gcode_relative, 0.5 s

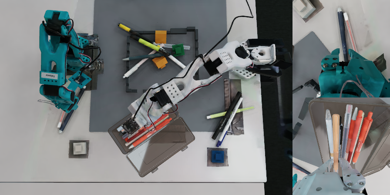R -200 43 52, -28 39 -88, -75 -66 -6, 10. L -160 230 46, -5 3 -100, 52 86 0, 18. Camera -255 -14 863, 15 5 -99, 6 -100 -4

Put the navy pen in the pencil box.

T1 G91 G1 X-0.6 Y1.1 Z5.8 A-0.2 B-0.1 C0.0 S25.1
T2 G91 G1 X0.3 Y0.6 Z-3.9 A0.1 B-2.0 C7.6 S17.9
